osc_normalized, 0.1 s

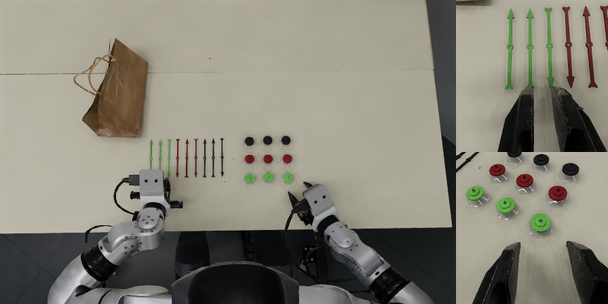R 204 -158 30, 69 39 -61, 48 -87 -2, 37. L 232 162 33, 65 1 -76, -1 -100 -2, 13. Camera 149 7 860, 18 0 -98, -2 -100 0

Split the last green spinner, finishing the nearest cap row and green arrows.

[-0.050, -0.043, 0.028, 0.022, -0.041, -0.004, 0.06, -0.078, 0.032, 0.015, -0.002, -0.075, 0.001, 0.71]
